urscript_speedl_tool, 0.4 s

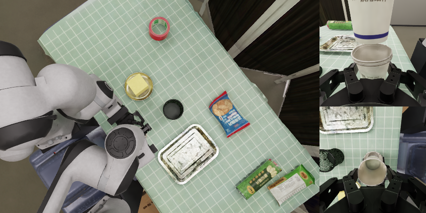R -88 821 -45, 0 100 -1, -80 -1 -60, 63. L -93 980 -44, 62 34 -71, -75 0 -66, 62. Camera 1036, 0 100 8, 100 0 0

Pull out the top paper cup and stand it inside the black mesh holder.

speedl(in_tool([-0.001, -0.023, -0.001, 0.00, 0.00, 0.00]), a=5) # right
rq_move(64) # right
speedl(in_tool([0.000, 0.000, 0.000, 0.00, 0.00, 0.00]), a=5) # left
rq_move(71) # left
